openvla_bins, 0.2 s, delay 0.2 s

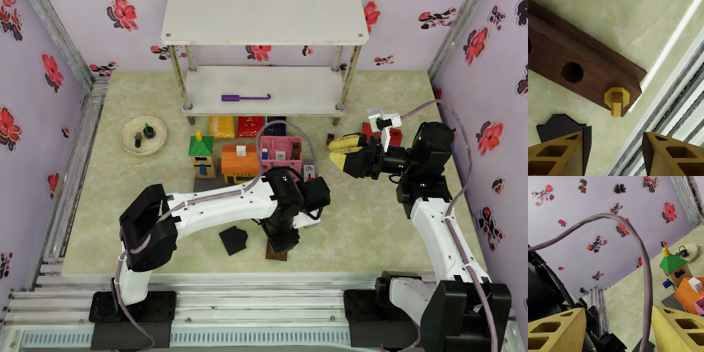R 145 -50 756, -98 -15 9, 15 -48 86, 42. L 33 148 888, -1 49 87, 43 79 -44, 35. Camera 952, 0 -49 -87

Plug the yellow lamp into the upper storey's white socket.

128 127 127 129 128 128 114 128 128 128 128 128 128 93
